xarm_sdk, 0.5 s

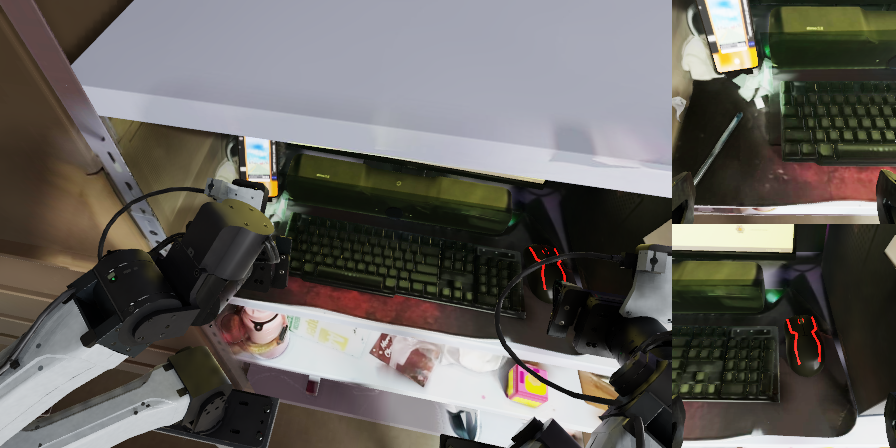R 191 -272 231, 85 1 -53, 1 -100 0, 98. L 193 187 217, 80 3 -60, 2 -100 -2, 88. Camera -119 7 718, 58 11 -80, 20 -98 1
right.set_servo_cartesian([191.3, -271.8, 231.4, 179.7, -57.9, 1.0])
right.set_gripper_position(850)
left.set_servo_cartesian([193.4, 187.0, 216.6, -177.8, -53.0, -0.7])
left.set_gripper_position(758)

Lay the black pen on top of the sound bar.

left.set_servo_cartesian([241.0, 224.9, 144.6, -176.5, -31.8, -14.2])
left.set_gripper_position(457)
